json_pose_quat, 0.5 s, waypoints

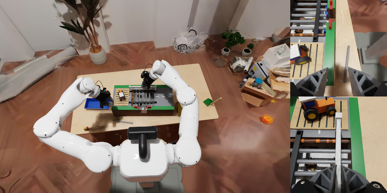R 571 -2 191, 2 54 -84, 100 -4 0, 8. L 403 215 242, -2 -50 -87, -100 5 0, 28. Camera -173 -20 1273, 52 0 -86, -4 -100 -2
{"right": {"position": [0.571, -0.002, 0.191], "rotation": [0.196, -0.693, -0.663, -0.204], "gripper": 0.008}, "left": {"position": [0.403, 0.215, 0.242], "rotation": [0.188, 0.667, -0.698, 0.179], "gripper": 0.028}}

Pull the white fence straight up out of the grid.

{"right": {"position": [0.560, -0.029, 0.239], "rotation": [0.200, -0.682, -0.675, -0.200], "gripper": 0.000}, "left": {"rotation": [0.188, 0.667, -0.698, 0.178]}}
